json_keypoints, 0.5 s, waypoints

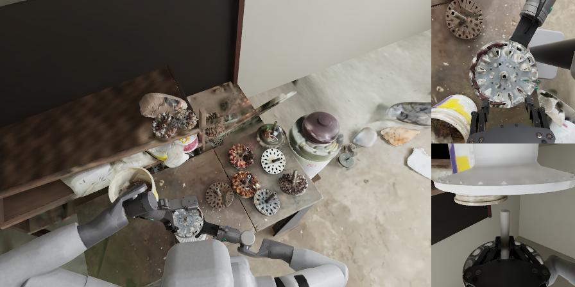R 276 82 191, 35 94 -4, -94 35 1, 12. L 266 114 296, 4 -24 -97, -98 -18 1, 61. Camera 19 -29 1276, 50 -3 -87, -9 -100 -1
{"right": {"points": [234.5, -30.3, 194.8, 291.3, 76.6, 190.4, 261.2, 87.7, 190.6]}, "left": {"points": [261.3, 143.6, 412.5, 225.9, 107.0, 296.5, 305.5, 121.5, 295.9]}}

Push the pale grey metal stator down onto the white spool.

{"right": {"points": [233.0, -34.2, 159.1, 283.1, 74.1, 143.3, 264.3, 81.0, 143.3]}, "left": {"points": [276.9, 83.4, 374.7, 248.8, 72.2, 255.7, 300.3, 80.9, 254.2]}}
